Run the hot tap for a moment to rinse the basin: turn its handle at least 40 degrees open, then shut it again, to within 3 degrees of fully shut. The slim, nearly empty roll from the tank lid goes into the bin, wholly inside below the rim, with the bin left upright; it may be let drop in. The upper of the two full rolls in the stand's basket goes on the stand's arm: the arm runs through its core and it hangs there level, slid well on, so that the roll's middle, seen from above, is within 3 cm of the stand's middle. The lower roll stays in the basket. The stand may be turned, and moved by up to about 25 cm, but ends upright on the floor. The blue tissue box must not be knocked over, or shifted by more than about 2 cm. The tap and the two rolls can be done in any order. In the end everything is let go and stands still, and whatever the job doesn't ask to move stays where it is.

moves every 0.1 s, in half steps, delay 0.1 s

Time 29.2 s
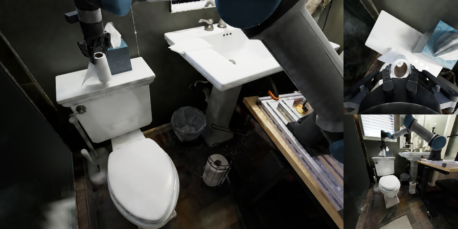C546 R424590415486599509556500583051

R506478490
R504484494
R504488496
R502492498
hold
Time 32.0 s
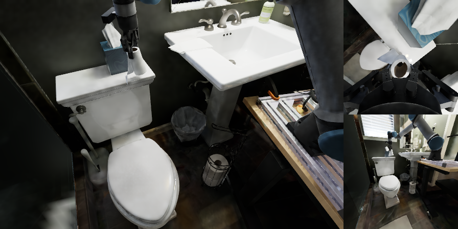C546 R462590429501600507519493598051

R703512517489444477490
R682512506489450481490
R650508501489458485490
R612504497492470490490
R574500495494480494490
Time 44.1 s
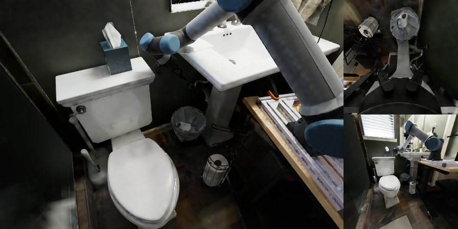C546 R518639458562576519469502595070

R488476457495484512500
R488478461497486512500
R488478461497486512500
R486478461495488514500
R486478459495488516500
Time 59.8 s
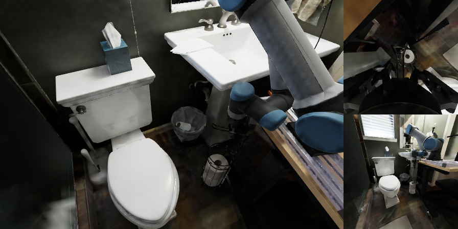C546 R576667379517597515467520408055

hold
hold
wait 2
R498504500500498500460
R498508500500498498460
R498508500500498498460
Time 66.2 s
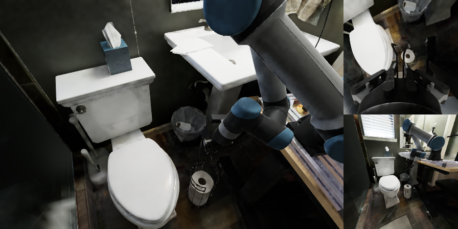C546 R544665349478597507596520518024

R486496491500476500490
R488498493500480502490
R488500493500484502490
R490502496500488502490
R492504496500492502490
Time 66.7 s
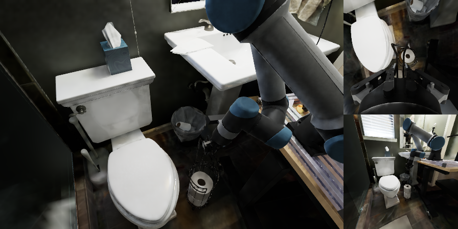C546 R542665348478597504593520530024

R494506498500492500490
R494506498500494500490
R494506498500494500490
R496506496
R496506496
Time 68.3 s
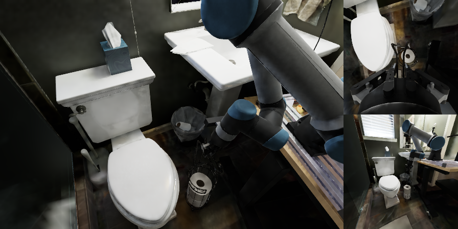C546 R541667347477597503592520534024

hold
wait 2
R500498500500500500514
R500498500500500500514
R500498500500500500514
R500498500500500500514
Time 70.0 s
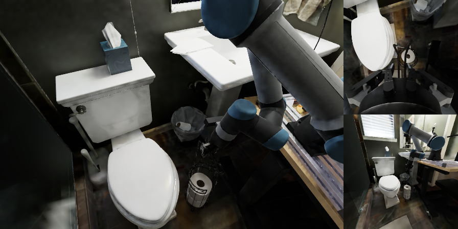C546 R541667347477597503592520534038

R506466498
R508456500
R506460500
R506458500
R506456500
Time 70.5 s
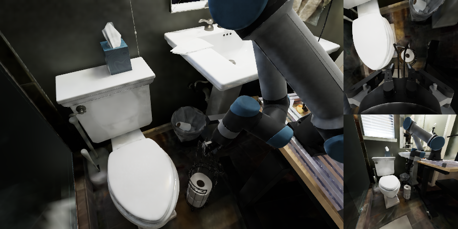C546 R543663347478597503592520534038

R506452500
R508450500
R506456500
R504468500
R502478500
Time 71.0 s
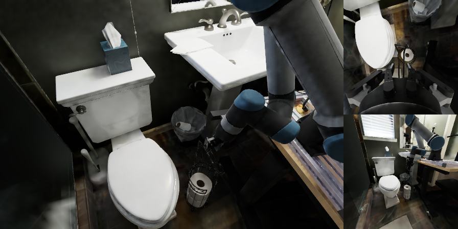C546 R544657347478597503592520534038

R500488502
R498492502
R498494502
R496496502
R496496502
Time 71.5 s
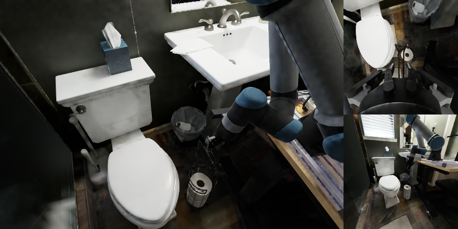C546 R544655347478597503592520534038

hold
hold
hold
hold
hold
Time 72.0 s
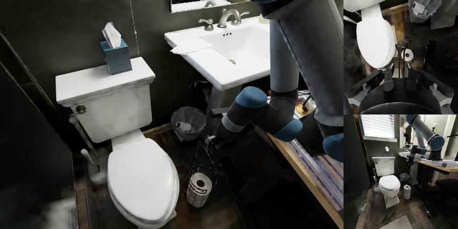C546 R544654347477597503592520534038

R502502500502498500500
R506506498502496494500
R516512497507492488500
R526518495511488478500
R536522496515484469500
R546522496522478461500
R554516498526472453500
R560508501532466447500
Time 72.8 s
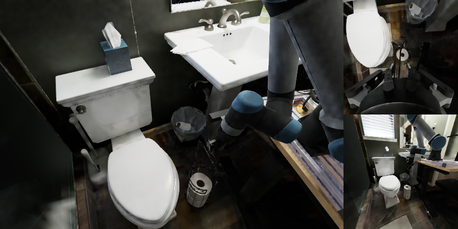C546 R548657346489599508591507541038

R562496507539458442500
R562480511545452438500
R555460517549446436500
R545438520555442434500
R533416522559436435500
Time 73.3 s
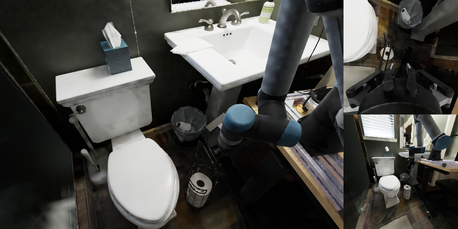C546 R557656347515595528577471557038

R517396521563432437500
R499376516565428441500
R482360509567426445500
R466350500566424449500
R452344490564424453500
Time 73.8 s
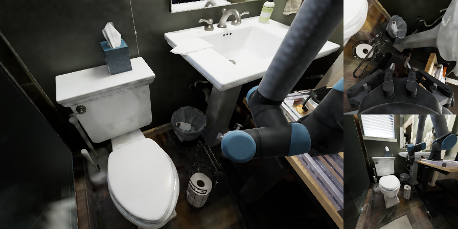C546 R560641350527572564539431562038

R441342479562426459500
R435346469558430463500
R434354459553434468500
R436368455547440472500
R442386453541448478500
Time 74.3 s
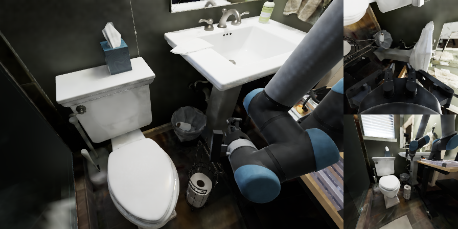C546 R552618347510543590501410544038

R452408458533458483500
R465434466523468489500
R477458477514480493500
R487476487508488496500
R492488494504494498500
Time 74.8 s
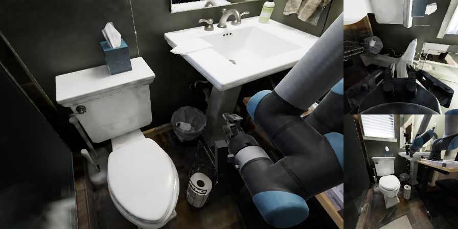C546 R545605342494529596486405527038

R496494498
R498496498
hold
R498498500502500498500
R498496504504498496500
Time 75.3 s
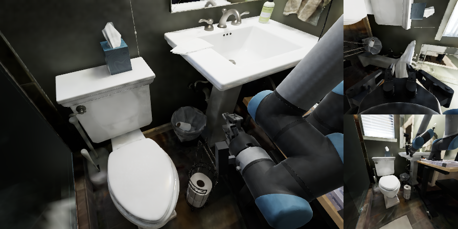C546 R545604341492527596484405526038

R498494508510498492500
R497490512515494489500
R497488518521492483500
R495486520527488477500
R491484522531486471500
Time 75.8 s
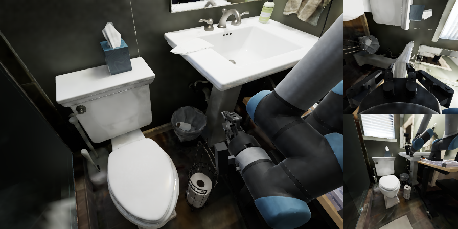C546 R544602342491522597480404520038

R483484521536482466500
R477486521536476462500
R469490517536472458500
R461496512534466453500
R456506508532464449500
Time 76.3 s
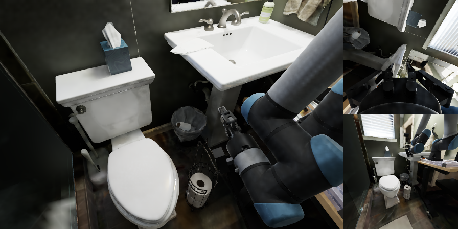C546 R542599345483507598462407500038

R452518502528460445500
R450532498523458443500
R450546492517456441500
R454560488509456436500
R463574484503456436500
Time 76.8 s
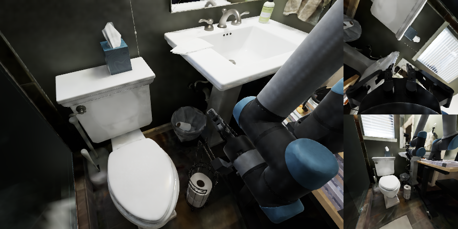C546 R534601345463500593441423476038

R471584483497460436500
R483590481493464436500
R493594480489468437500
R505594480485472439500
R515590481483478443500
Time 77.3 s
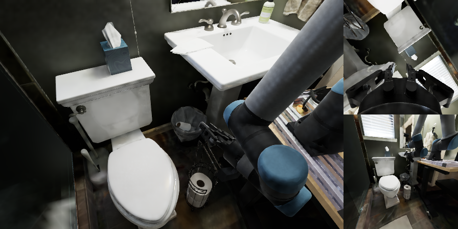C546 R529613342447516583426444463038

R523584483482482447500
R527576485484486453500
R529566487486490459500
R527552489487494467500
R520540493491496476500
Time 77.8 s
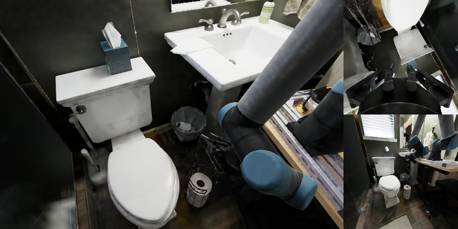C546 R532624339445537575417462459038

R514526497495498484500
R510516500496500490500
R506510502
R506508502
R504506502
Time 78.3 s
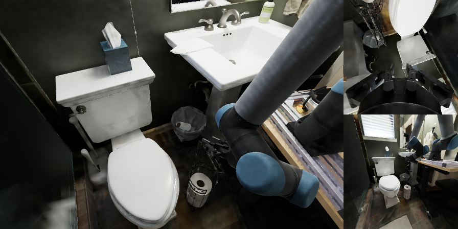C546 R534628338448544573415467459038

R504506502
R502504502
hold
hold
hold
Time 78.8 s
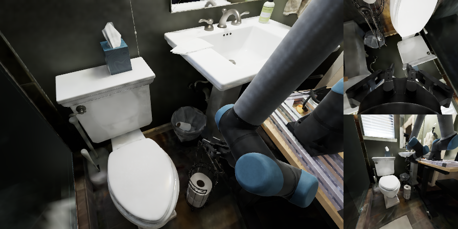C546 R534629338449544573414468459038

hold
R496500500
R490508500494502500500
R480520499486506499500
R470536499478512497500
R460552500468520495500
R452566500458528494500
R450578502450536492500
R450586504444546489500
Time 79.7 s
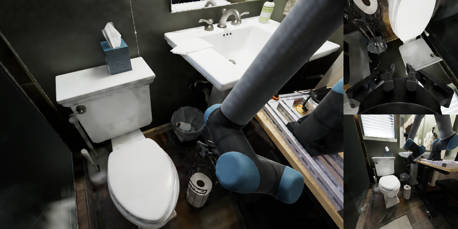C546 R529634338455554571411465470038

R454590504441558487500
R460590504437568485500
R468584503437578483500
R476576501439588481500
R486564499443596479500
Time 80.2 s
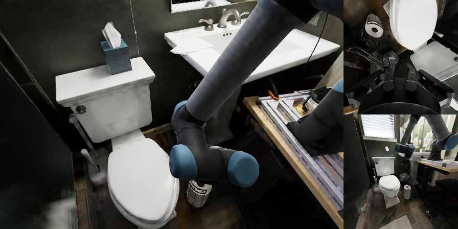C546 R522648339479577560406467509038

R492550498447600478500
R496536496453602476500
R498522494459602474500
R500510492467598474500
R500500492473590475500
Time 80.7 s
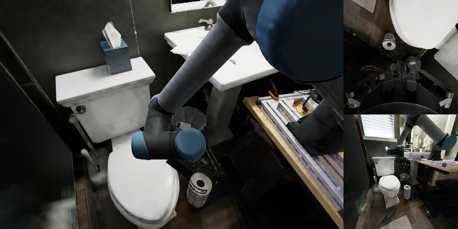C546 R521655339514591538422487561038

R500494492479578475500
R500490492485564479500
R500490494491546484500
R500492496495530488500
R500494498496518492500
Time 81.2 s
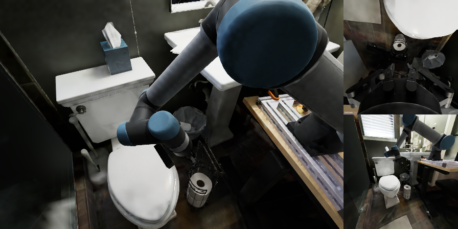C546 R521655338536591519450502587038

R500498498498510496500
hold
hold
hold
hold
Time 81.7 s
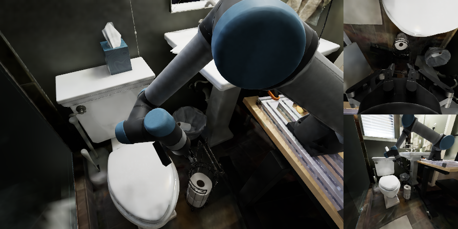C546 R520655338539591516455504589038

hold
R502528504
R505602512498498502500
R519700523498498504500
R541792530498498508500
R539754526498498506500
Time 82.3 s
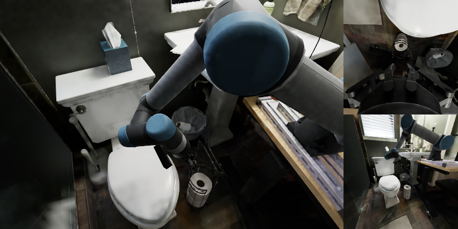C546 R521665339539591515455504589038

R561786525498500508500
R551708516
R563716515498500506500
R560680509
R546634506
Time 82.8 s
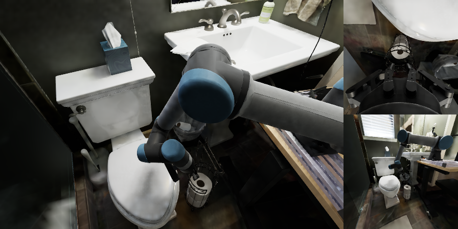C546 R529703342536592514455504589038

R532586503
R518548503
R508524502
R504512502
R500506500
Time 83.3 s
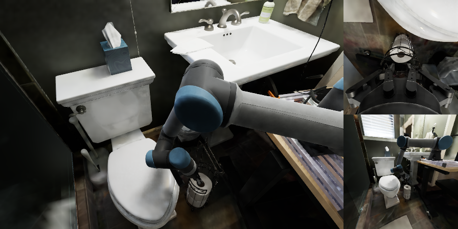C546 R534717343535593513455504589038

hold
hold
hold
hold
hold
R506508502500500502463
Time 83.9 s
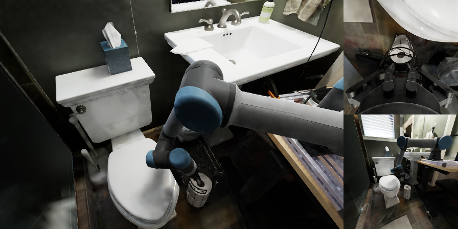C546 R534717343535593514455504589038

R510518504500500506463
R516528509498500508463
R520536509498500508490
R524540511496500510472
R524542511496500510488
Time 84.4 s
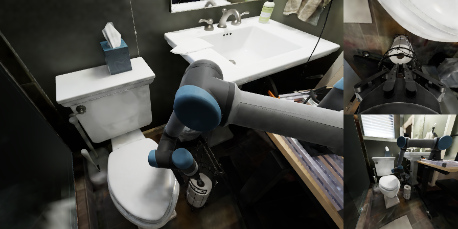C546 R535720344532594513455503589007

R526544511496500510500
R526542509496500508500
R524544507496500508500
R520544507498500506499
R518546505498500506499
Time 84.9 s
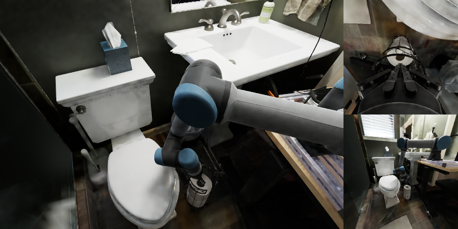C546 R538727345527596512454502589001

R518548505
R516548505498500506499
R516548505498500506499
R514548505496500506499
R514546505496500506499
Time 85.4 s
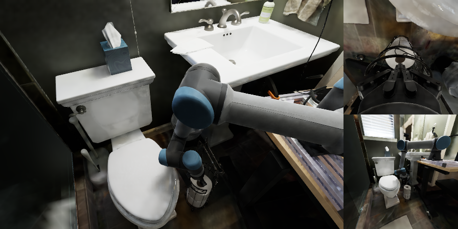C546 R540734346524596511454502589001

R512546505
R510546504
R508544504
R506542502
R506538502
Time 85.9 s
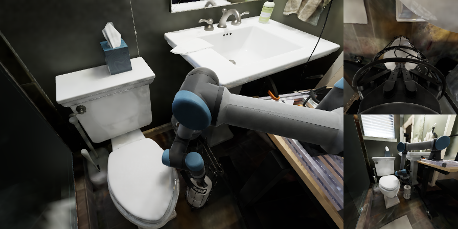C546 R542740347522597509454502589001

R506534502
R504532502
R504528502
R504526502
R504522502
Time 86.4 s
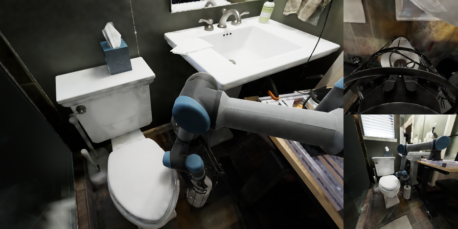C546 R542745347522597509454502589001

R504520500
R502518500
R502518500
R502516500
R502514500
